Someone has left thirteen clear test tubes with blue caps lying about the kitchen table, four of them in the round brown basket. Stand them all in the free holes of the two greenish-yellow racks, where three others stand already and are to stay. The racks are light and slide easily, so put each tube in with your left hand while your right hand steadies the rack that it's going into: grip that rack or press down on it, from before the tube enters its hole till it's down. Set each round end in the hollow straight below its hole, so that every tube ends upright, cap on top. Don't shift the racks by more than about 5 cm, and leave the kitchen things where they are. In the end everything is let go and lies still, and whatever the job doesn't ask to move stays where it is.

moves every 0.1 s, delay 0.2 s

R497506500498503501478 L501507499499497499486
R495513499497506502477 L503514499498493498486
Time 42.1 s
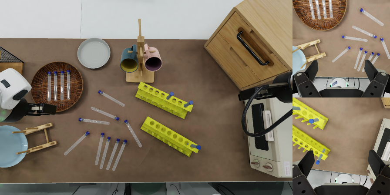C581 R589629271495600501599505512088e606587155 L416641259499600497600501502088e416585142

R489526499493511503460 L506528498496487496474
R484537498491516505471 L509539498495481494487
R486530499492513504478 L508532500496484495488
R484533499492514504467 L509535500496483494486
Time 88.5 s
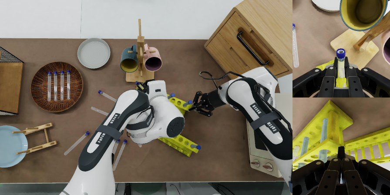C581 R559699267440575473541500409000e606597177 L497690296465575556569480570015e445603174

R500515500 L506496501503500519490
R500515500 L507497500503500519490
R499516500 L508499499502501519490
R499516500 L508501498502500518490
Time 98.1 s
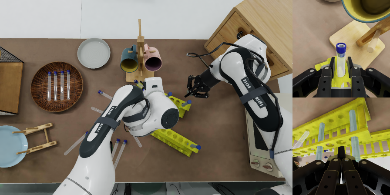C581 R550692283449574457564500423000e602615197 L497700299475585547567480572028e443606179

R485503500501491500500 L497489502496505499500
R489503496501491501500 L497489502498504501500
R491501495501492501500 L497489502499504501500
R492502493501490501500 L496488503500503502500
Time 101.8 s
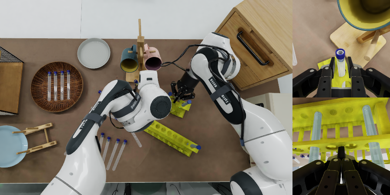C581 R540699276464573442585500447000e595627205 L496697299480589542569483570028e440605179

R499514501
R499514501
R499514501
R499514501
R499513501
R499513501
R499513501
R499513501
R499513501
R499513501
R499513501
R499513501
R499513501 L500499500501501499500
R499513501 L500499499
R499513501 L500499499501501499473
R499513501 L499499499500500499473
R499513501 L498499500500500499476
R499514500 L498499500500500499486
R499513500 L497497500502501500486
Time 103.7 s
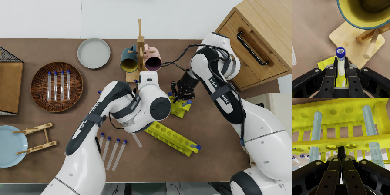C581 R540699276464573442585500447000e595627205 L496697299481589542570482569015e440605179

R499513500 L496495500504502501486
R499513500 L495492500506503503490
R499513500 L494488501507504504490
R499513500 L493484501508506506490
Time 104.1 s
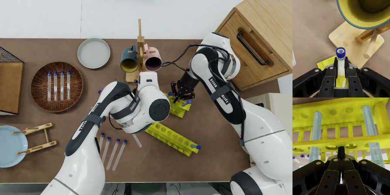C581 R540699276464573442585500447000e595627205 L496697299481587545571480568015e440604178

R499513501 L492479502510507507490
R500514501 L492475502511508509490
R500514501 L493472502512509510490
R500513500 L496473501512508511490
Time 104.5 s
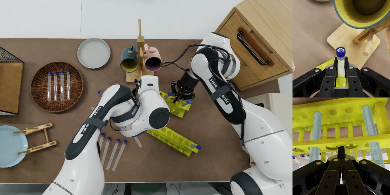C581 R540699276464573442585500447000e595627205 L496695299480582553576479561015e439602176

R500513500 L500480498510506511490
R500513500 L502489497506504507490
R500513500 L502495498503502504490
R500513500 L500497499
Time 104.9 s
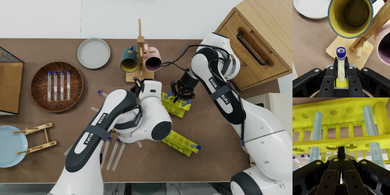C581 R540699276464573442585500447000e595627205 L495688299477574563583481553015e439600172

R500513500 L500497500
R500513500 L500497501
R500513500 L500497501
R500513500 L500498501
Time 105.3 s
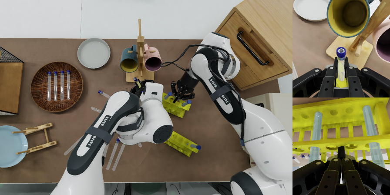C581 R540699276464573442585500447000e595627205 L495688299476573564584482552015e439599172

R500513500 L500498501
R500513500
R500513500
R500513500
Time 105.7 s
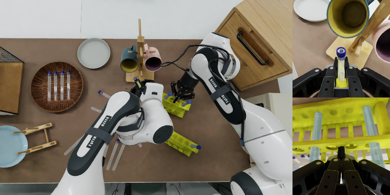C581 R540699276464573442585500447000e595627205 L495688299476573564584482552015e440599171

R500513500
R500513500
R500513500 L502495499504503504490
R500513500 L503491498508507507490
R500513500 L505488496511512511490
R500513500 L506487492512514513490
R500513500 L507485490512516514490
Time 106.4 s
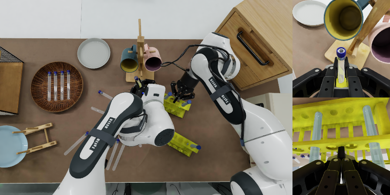C581 R540699276464573442585500447000e595627205 L496685300475567570587484546015e440599170

R500513500 L507484489511517514490
R500513500 L507482489509518513490
R500513500 L506482489507518512490
R500513500 L504481490504517508490
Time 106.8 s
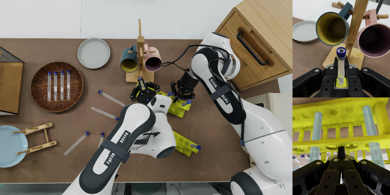C581 R540699276464573442585500447000e595627205 L499679299478552582595493530015e440597166

R500513500 L501481492501515505490
R500513500 L499481494499509503490
R500513500 L499482496497505502490
R500513500 L500488496497503502490
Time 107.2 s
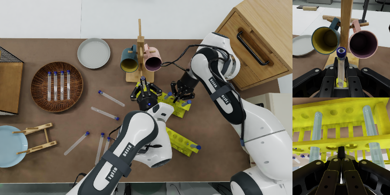C581 R540699276464573442585500447000e595627205 L501671298485546588598498518015e438594163

R500513500 L500494496496503501490
R500513500 L500501497496503501490
R500513500 L500506497496502501490
R500513500 L500508497495502501490
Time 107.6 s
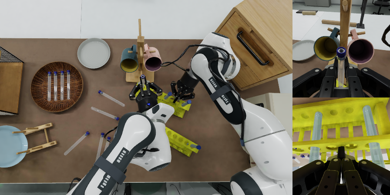C581 R540699276464573442585500447000e595627205 L501665297486544588599499516015e436593160

R500513500 L500509497495502501490
R500513500 L501509497495502501490
R500513500 L501508497496502501490
R500513500 L501507498496502501490
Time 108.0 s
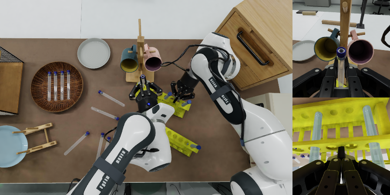C581 R540699276464573442585500447000e595627205 L501665297486545588599499516015e436593160

R500513500 L500506499497502500490
R500513500 L499504500
R500513500 L499503500
R500513500
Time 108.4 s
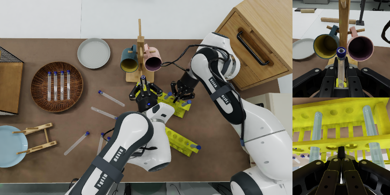C581 R540699276464573442585500447000e595627205 L501667297487548587599500515015e436593160

R500513500
R500513500
R500513500
R500513500
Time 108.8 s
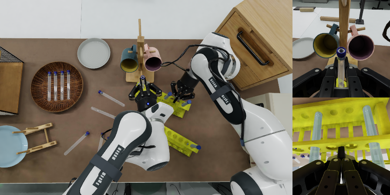C581 R540699276464573442585500447000e595627205 L501667297488548587599500514015e435593161

R500513500
R500513500
R500513500
R500513500
R500513500 L500503499502500500490
R500513500 L499506499
R500513500 L499511499
R500513500 L500514499
R500513500 L501516500
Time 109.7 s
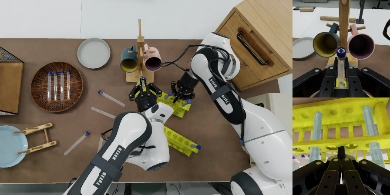C581 R540699276464573442585500447000e595627205 L500669296487548587599501514015e435593161

R500513500 L502518502
R500513500 L502522502502499500490
R500513500 L502527502
R500513500 L502533502502499500490
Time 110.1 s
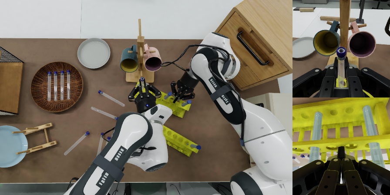C581 R540699276464573442585500447000e595627205 L500670296488547587599501513015e435593161

R500513500 L502539502
R500513500 L502545501
R500513500 L502551500
R500513500 L502557499498498499490
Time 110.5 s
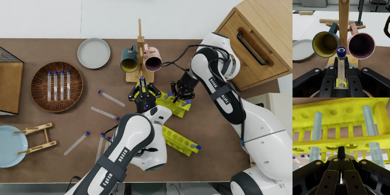C581 R540699276464573442585500447000e595627205 L500670297489543589599500513015e436593161

R500513500 L503563498497498499490
R500513500 L503563497496498500490
R500513500 L504568496495498500490
R500513500 L504572495494498499490
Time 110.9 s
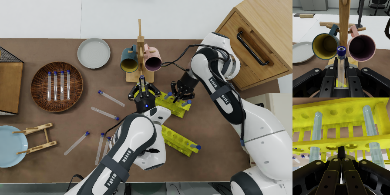C581 R540699276464573442585500447000e595627205 L500670298488540591599500513015e436594162

R500513500 L504571494493498499490
R500513500 L504571492492498499490
R500513500 L505571490491498499490
R500513500 L505570489491499499490
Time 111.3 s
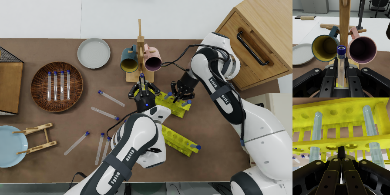C581 R540699276464573442585500447000e595627205 L500670300487538592599500514015e437594163

R500513500 L505570488491499499490
R500513500 L505570487491499499490
R500513500 L505570487491499499490
R500513500 L505570487491499499490
R500513500 L505570487491499499490
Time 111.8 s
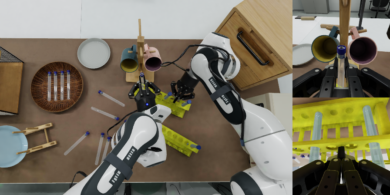C581 R540699276464573442585500447000e595627205 L500671300487538592599500514015e438595164

R500513500 L504562490493499499490
R500514500 L504531498
R501514501 L503502504
R501513501 L500500500500500500490
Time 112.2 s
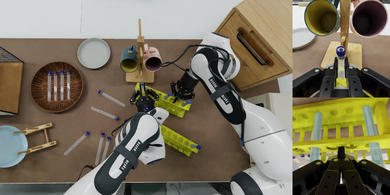C581 R540699276464573442585500447000e595627205 L500690296486545588599501515015e441598168

R501513501
R501513501
R501513501
R501513501 L500496500
R501513501 L500493500
R501513501 L500490499503500500490
R500513501 L499487499505500500490
R501513501 L499487498508500500490
R501513501 L499486498510500501490
R501513501 L498487498510500501490
R501513501 L498488498509500501490
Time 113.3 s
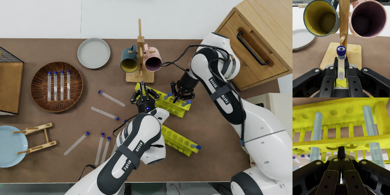C581 R540699276464573442585500447000e595627205 L501690296486543589599501514015e441598168

R501513501 L497489500507500500490
R501513501 L497489500505500500490
R500513501 L497489501504500500490
R501513501 L497489501504500500490
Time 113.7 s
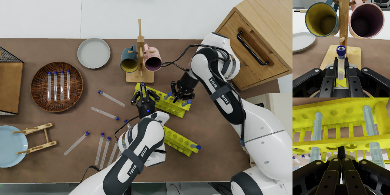C581 R540699276464573442585500447000e595627205 L501690295486538591599501514015e442598167

R501513501 L497489501504500500490
R501513501 L497489501504500500490
R501513501 L497489501504499500490
R501513501 L497489501503499500490
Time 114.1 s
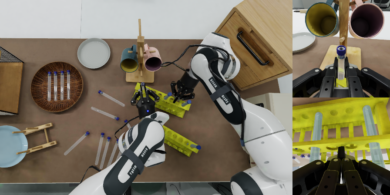C581 R540699276464573442585500447000e595627205 L501690295486538591599501514015e442598167

R500513501 L498489501503500500490
R500513501 L498489501503500501490
R501513501 L498489501503500501490
R501513501 L498489501
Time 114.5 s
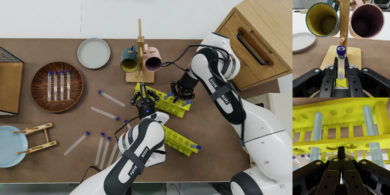C581 R540699276464573442585500447000e595627205 L501690295486537592599500515015e442598167

R501513501 L499489501
R500513501 L499489501
R501513501 L500490501
R501513501 L501492501
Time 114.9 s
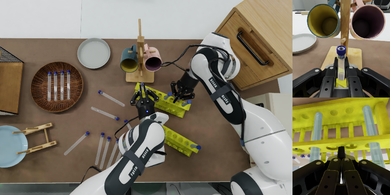C581 R540699276464573442585500447000e595627205 L500689295486536592599501515015e442598167

R500513501 L501496501
R500513501 L500499500
R501513501
R501513501
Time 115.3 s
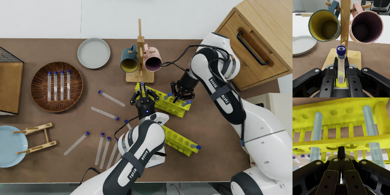C581 R540699276464573442585500447000e595627205 L500686296486535593599500515015e442597166

R501513501
R500513501
R500513501
R501513501 L501503502
R501513501 L502506503501500500490
R501513501 L502506503
R501513501 L502509503
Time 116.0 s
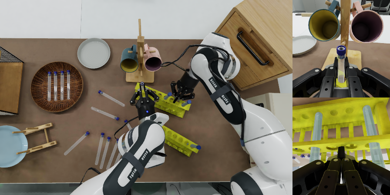C581 R540699276464573442585500447000e595627205 L500687295486535593599501515015e442597166

R500513501 L502512503
R500513501 L502511503
R500513501 L502512503
R501513501 L502512503
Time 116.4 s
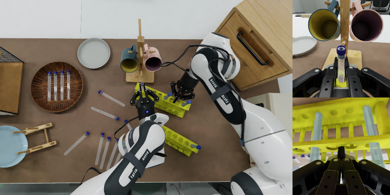C581 R540699276464573442585500447000e595627205 L500688295486534593599502514015e442598167

R501513501 L502511503
R500513501 L502511503
R501513501 L502509503
R500513501 L502508502
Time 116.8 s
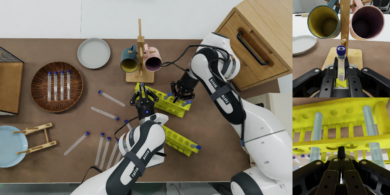C581 R540699276464573442585500447000e595627205 L500690295486534593599502514015e442598167

R501513501 L502507502
R501513501 L502507502
R500513501 L502507502
R500513501 L502507502
R501513501 L502506502
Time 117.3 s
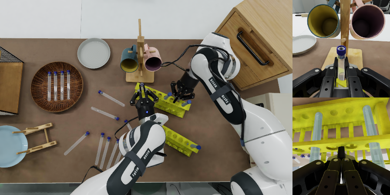C581 R540699276464573442585500447000e595627205 L500690295486534593599502514015e443598167

R501513501 L502505502
R501513501 L502504502
R500513501 L502504502
R501513501 L503504502
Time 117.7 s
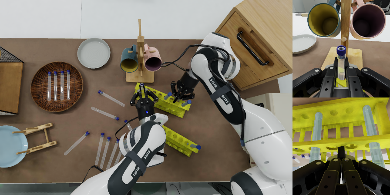C581 R540699276464573442585500447000e595627205 L500690295486534593599500515014e443598168

R501513501 L502504502
R501513501 L502504501
R501513501 L502504501
R500513501 L501504500
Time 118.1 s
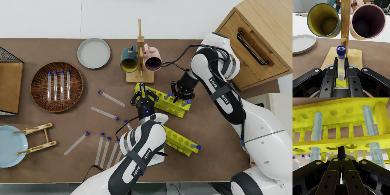C581 R540699276464573442585500447000e595627205 L500690296486534593599500515015e443599168

R501513501 L501504499
R500513501 L500504499
R501513501 L500504499
R501513501 L500504499
R501513501 L500504499
R500513501 L500504499
R500513500 L500504499
R501513501 L500504499498500500514
R501513501 L500504498498500500509
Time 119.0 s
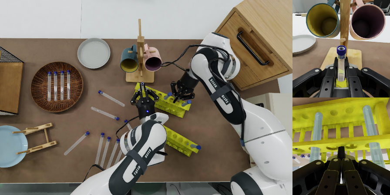C581 R540699276464573442585500447000e595627205 L500691296486533593599500515014e443599168

R501513501 L500501495498500500509
R501513501 L500495492
R500513501 L501483488
R501513501 L502474484
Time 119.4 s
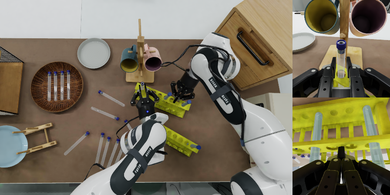C581 R540699276464573442585500447000e595627205 L500694296486535593599501515023e444600169

R501513501 L497468481
R500513501 L492463479
R500513501 L474462480
R501513501 L459463481
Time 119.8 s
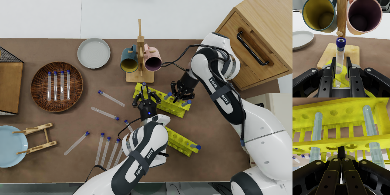C581 R540699276464573442585500447000e595627205 L503692293487536592599499515023e443598167

R500513501 L460468484
R500513501 L452475489497499503500
R501513501 L449480493494499503500
R500513501 L449484496493499504500
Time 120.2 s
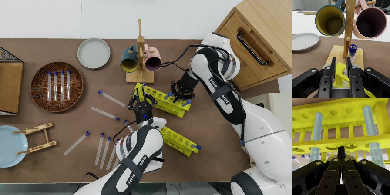C581 R540699276464573442585500447000e595627205 L495687291485536592599499516023e439595163

R501513501 L446487499489497504500
R500513501 L446490499486496504500
R501513501 L451490499486496503500
R501513501 L451491501485496502500
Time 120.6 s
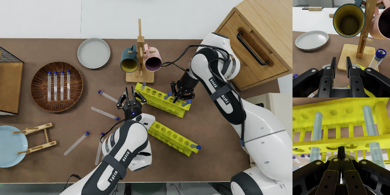C581 R540699276464573442585500447000e595627205 L481689292481544588598503520023e434593162

R501513501 L451493502485497502500
R500513501 L454494501486497502500
R501513501 L454495503486498501500
R501513501 L454496504485498501500
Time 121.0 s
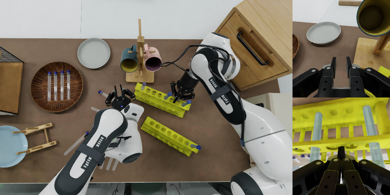C581 R540699276464573442585500447000e595627205 L468691294476557578597507525023e430592162

R501513501 L458495505486499500500
R500513501 L457496507486499500500
R500513501 L456498509486499499500
R501513501 L460498510487500499500
